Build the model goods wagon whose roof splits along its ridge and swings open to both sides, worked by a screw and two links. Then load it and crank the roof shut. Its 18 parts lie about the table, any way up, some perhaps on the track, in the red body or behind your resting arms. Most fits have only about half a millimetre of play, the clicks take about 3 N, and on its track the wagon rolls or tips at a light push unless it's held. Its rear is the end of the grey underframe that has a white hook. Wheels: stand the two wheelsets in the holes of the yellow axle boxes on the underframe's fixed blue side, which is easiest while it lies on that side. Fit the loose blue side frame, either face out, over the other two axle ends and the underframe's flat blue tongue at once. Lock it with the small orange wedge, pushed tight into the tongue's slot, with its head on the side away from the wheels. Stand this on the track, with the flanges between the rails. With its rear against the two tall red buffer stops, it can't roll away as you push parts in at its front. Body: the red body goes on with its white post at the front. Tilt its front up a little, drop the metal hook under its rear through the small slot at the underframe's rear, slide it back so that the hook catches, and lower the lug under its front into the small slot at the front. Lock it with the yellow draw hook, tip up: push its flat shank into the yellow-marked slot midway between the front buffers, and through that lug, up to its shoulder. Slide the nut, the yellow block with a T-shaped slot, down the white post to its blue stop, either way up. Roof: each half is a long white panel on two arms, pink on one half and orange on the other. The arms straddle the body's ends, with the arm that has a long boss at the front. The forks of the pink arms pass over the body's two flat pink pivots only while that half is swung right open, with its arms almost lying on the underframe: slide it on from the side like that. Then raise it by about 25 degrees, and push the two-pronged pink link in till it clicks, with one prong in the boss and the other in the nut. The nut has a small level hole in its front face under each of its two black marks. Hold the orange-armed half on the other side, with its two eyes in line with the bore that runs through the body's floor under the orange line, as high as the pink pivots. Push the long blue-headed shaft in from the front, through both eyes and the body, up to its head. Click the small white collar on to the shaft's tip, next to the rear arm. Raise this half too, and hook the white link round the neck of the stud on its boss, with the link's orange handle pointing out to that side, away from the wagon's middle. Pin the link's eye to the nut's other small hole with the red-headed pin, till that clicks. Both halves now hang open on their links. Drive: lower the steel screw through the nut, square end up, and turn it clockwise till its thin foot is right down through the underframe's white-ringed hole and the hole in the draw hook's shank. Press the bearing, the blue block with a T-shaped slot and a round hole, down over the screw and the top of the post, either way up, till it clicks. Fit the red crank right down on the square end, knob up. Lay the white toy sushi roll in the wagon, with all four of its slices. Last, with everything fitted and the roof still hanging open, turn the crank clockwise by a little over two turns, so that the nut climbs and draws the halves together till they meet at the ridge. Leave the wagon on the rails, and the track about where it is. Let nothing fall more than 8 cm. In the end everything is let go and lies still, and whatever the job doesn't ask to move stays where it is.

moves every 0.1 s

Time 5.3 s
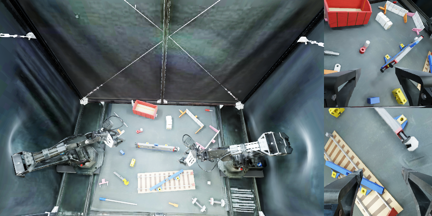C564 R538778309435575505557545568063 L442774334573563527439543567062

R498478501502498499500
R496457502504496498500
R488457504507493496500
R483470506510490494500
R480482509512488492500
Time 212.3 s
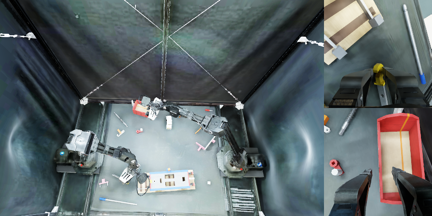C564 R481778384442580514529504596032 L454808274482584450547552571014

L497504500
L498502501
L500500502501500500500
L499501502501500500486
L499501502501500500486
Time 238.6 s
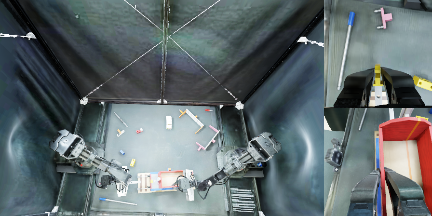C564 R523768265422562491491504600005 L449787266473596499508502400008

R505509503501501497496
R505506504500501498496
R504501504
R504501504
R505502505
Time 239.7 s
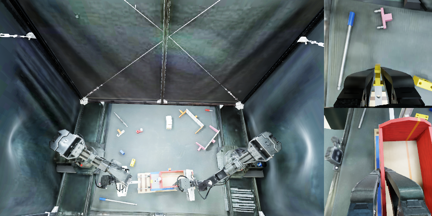C564 R524769266423563491491504600005 L449787266473596499508502400008

R503505504
R503508503
R503510504501500498496
R503511504
R503511504
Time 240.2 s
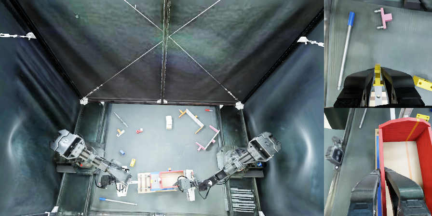C564 R524769265423562490490504599005 L449787266473596499508502400008

R503510504
R503508505
R502505505500502499496
R501502502
R502503503
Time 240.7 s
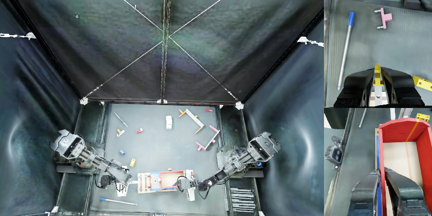C564 R524770265423563490490504599005 L449787266473596499508502400008

R501502504
R501502503
R501502503
R501502503
R501502503
R501502503
R501502503
R501502504
R500502503
R501502503
R501502502
R501502503
R501502503
R502498503500501502496
R502495504499501504496
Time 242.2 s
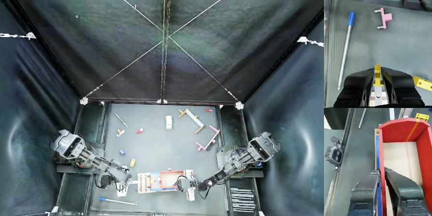C564 R524769266422562490491504600005 L449787266473596499508502400008

R503494504500501505496
R504492502501500505496
R500495502501500504496
R497499502
R497501503
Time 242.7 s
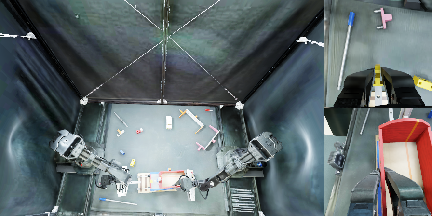C564 R524767265419557490491505599005 L449787266473596499508502400008

R498503503
R498502504
R499502504
R498501504
R500501504
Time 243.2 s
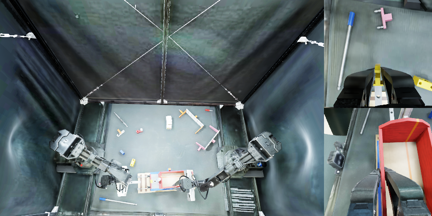C564 R524768265419557490490504599005 L449787266473596499508502400008

R502500504
R501500503
R501500504
R500500504
R500500504
R500500504
R501500503
R501500503
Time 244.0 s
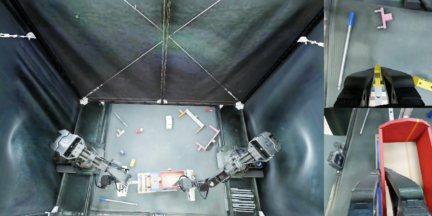C564 R524768265419558490491504599005 L449787266473596499508502400008

R501500504
R501500503
R501500503
R501501504
R501500503
R501500503
R501501505
R501501507
R501501507
R501501506
R501501505
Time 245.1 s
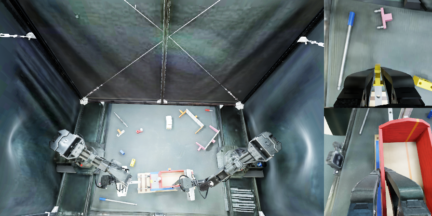C564 R524768266419557490490504599005 L449787266473596499508502400008

R502501504
R501500504
R500501504
R500501504
R500501504
R500501503
R500501504
R501502503
R501502503
R501501504
R500501503
R500501504
R501502503
R501502504
R500501504
R501502504
R501502503
R500502504
R500501503
R501501506
R502501508
R502501508
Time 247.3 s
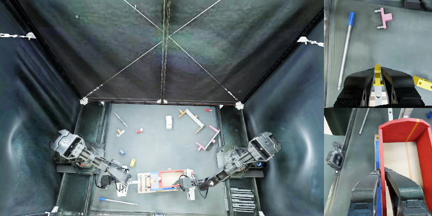C564 R524768266419557490490504599005 L449787266473596499508502400008

R502501507
R502504505
R502507505501502499496
R502508505
R502508505
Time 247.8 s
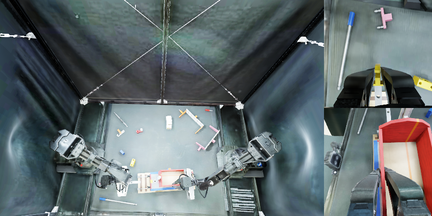C564 R524768267418557491492504600005 L449787266473596499508502400008

R502507504
R502508504
R503509505
R503509504
R503508504
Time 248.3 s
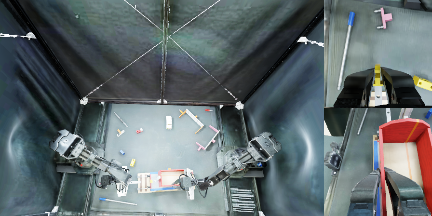C564 R523769267418557491491504600005 L449787266473596499508502400008

R503505503
R502502502500501499496
R502502501
R502502501
R501502501
R502502501
R501502500
hold
R502502501
R502502501
R501502501
R501501501
R502502501
hold
R501502501
R502502501
R501502501
R501502500501500500496
R502503499
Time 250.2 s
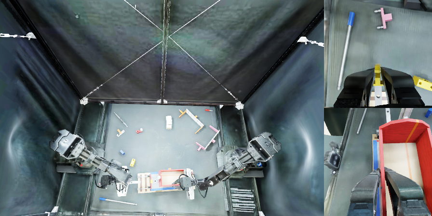C564 R523769267418557491492503600005 L449787266473596499508502400008

R501503500503500500496
R501504499504500500496
R500504499504500500496
R499504499503500500496
R500504500
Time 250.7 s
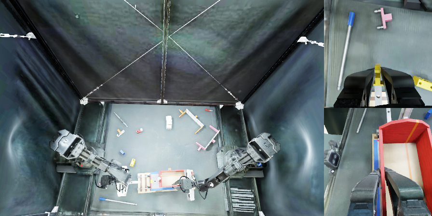C564 R524769266418557493491500600005 L449787266473596499508502400008

R500503500
R500502500
R500503499
R500503499
R500503499
R500503499
R501503498
R501503498
R501503497
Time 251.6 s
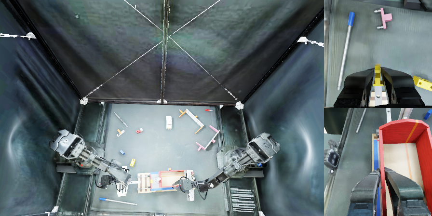C564 R524770266418557494491499600005 L449787266473596499508502400008

R501504497
R501503497
R501503497
R501502496
R501503497
R501502496
R501502497
R501503497
R501503497
R501503498
R501503497
R501502497
R501502497
R501502497
R501502497
R501502497
R502503497
R501501498
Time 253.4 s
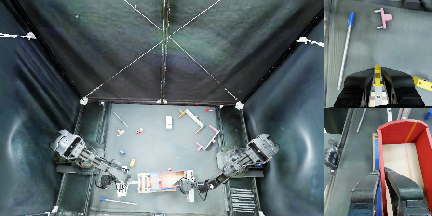C564 R523770265418557494491498600005 L449787266473596499508502400008

R501501498
hold
R501501499
R501502499
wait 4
R501499500
R501499500500500501496
R501498499
R502498500501500502496
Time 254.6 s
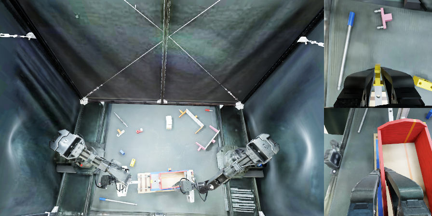C564 R524770264418557494492500600005 L449787266473596499508502400008

R502499501
R502499502501500502496
R501499503
R502499502501499502496
R503500502501500502496
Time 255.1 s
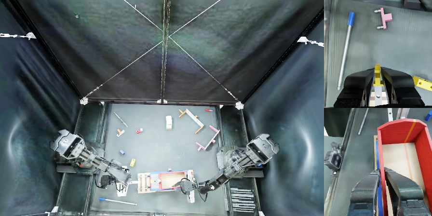C564 R524770264416554494492500600005 L449787266473596499508502400008

R502498502501500503496
R502499501
R502499501502499502496
R502500501
R502500501
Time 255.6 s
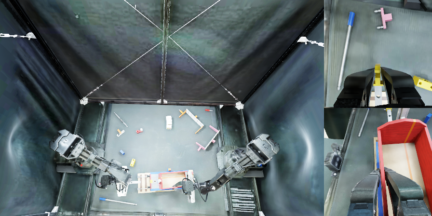C564 R524769264415552494493499600005 L449787266473596499508502400008

R502501501
R502501502
R502502501
R502501501
R502501502
R502501502
R502502502
R502501502
R501501502
R502501501
R502502501
R502501501
R502502502
R502501502
R502501502
R502501502
R501501502
R502502502
R502501502
R502501502
R502501502
R502502502
R501501502
R502501502
R502502503
R502502502500500500496
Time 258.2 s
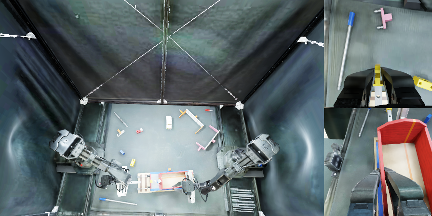C564 R524769264415552494492499600005 L449787266473596499508502400008

R502502502
R502502504
R502503503
R501502504500500500496
R501502504
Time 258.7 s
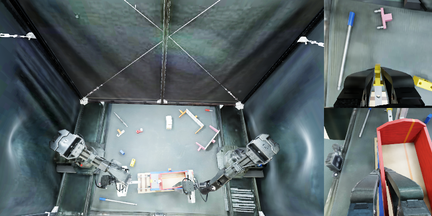C564 R525769264415552493492500600005 L449787266473596499508502400008

R501503505499501499496
R502503505
R502503506
R502503506
R501502506
R501503507499501500496
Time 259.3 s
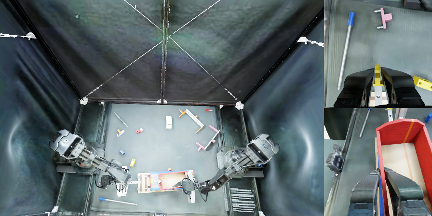C564 R524770264415552493493502600005 L449787266473596499508502400008

R501503507
R502503507
R502504507500501499496
R502505507
R503505506
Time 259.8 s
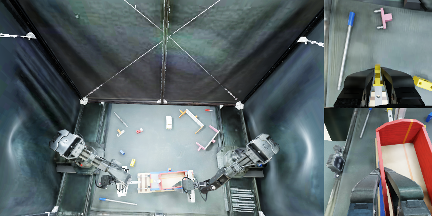C564 R524770264414551492493504600005 L449787266473596499508502400008

R503505506
R503506507
R503505507
R503506507
R503507507
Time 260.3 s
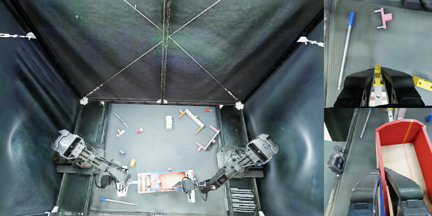C564 R524770264414551492493504600005 L449787266473596499508502400008

R503506507
R503505507
R503506507
R503506507
R503506507
R503506507
R503506507
R503506507
R502505506
R503505504
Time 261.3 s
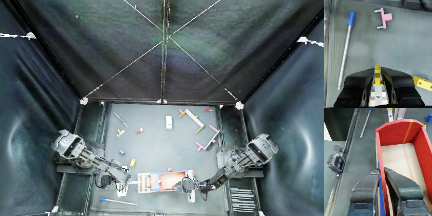C564 R525770264414551492493504600005 L449787266473596499508502400008

R502504504
R502504504
R502505504
R502504505
R502504504
R502504504
R502504505
R502504504
R502504504
R502504506
R502504508501501500496
R502502508
R502500508501501501496
R501499508500500501496
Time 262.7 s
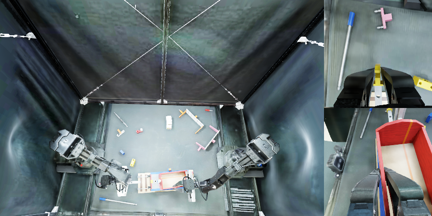C564 R525770264414550491492504600005 L449787266473596499508502400008

R500499509501500502496
R499499509
R499499509501500502496
R499499509
R498498509
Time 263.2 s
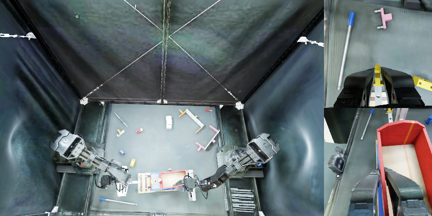C564 R525769265413548490491505599005 L449787266473596499508502400008

R498501508
R499505507
R499506506502500500496
R499506506
R499503504
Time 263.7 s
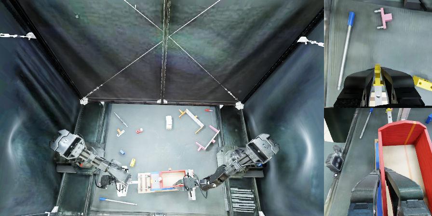C564 R525771266413548490491505599005 L449787266473596499508502400008

R499503505
R499503505
R500503505
R499501505
R498498503
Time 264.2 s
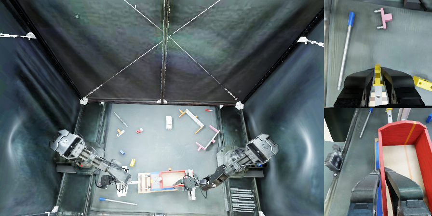C564 R525772266413548489490505599005 L449787266473596499508502400008

R498495501501500501496
R498496502
R498495502
R498495502
R498496501
R498496502
R498496501
R498496502
R498496502
R498496502
R498495501
R497495502
R498496501
R498496501
R498499502
R498502503501501501496
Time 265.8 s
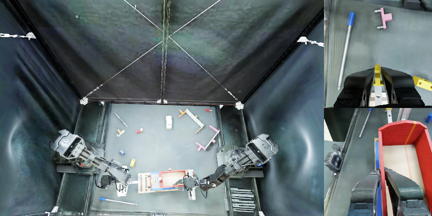C564 R525772266413549490491504599005 L449787266473596499508502400008

R499505504501501500496
R500505504
R501504504501501500496
R500505503
R500504503
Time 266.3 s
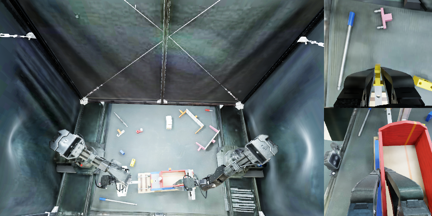C564 R525773266413548490491504600005 L449787266473596499508502400008

R500504504
R502501503
R504498502499501500496
R505498502499500499496
R504499501
